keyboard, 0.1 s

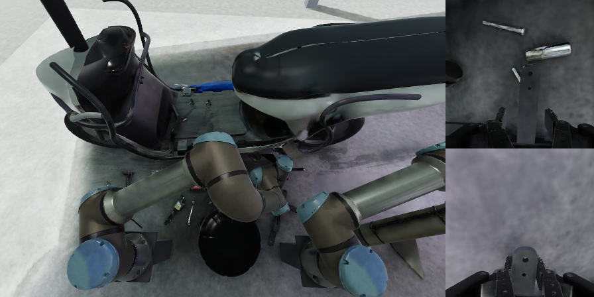R 457 1092 123, -41 91 -9, -38 -26 -89, 32. L 272 1050 214, -2 96 -28, 37 26 89, 54. Camera 1131, -1 89 45, 100 1 0

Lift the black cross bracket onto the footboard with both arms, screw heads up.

R> a1 s1 x32 L> s1
